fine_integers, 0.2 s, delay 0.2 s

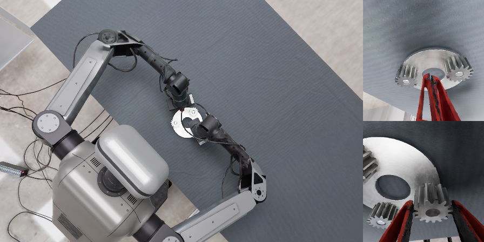R 307 -80 48, -20 5 -98, -29 -96 1, 42. L 343 29 67, -16 -27 -95, 87 -50 0, 0. Camera 267 -36 1303, 3 3 -100, 71 -70 1
30650,-7968,4820,-30698,4526,3199,4201,34280,2934,6730,25598,14829,-4100,0

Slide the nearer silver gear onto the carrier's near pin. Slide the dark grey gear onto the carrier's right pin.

30651,-7973,4128,-30684,4550,3231,2911,34276,2928,6737,25600,14830,-4128,0
